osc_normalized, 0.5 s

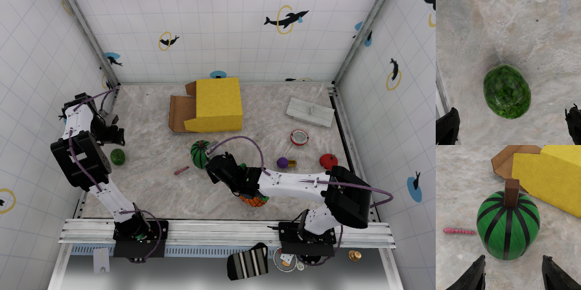R 229 38 156, 71 44 -55, 57 -82 7, 47. L 324 454 112, 5 -3 -100, -1 -100 3, 86. Camera -165 -14 946, 50 4 -87, 2 -100 -3

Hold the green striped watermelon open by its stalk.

[0.006, -0.001, 0.004, -0.001, -0.004, -0.011, -0.02, 0.002, -0.004, 0.001, -0.009, -0.005, -0.004, -0.87]
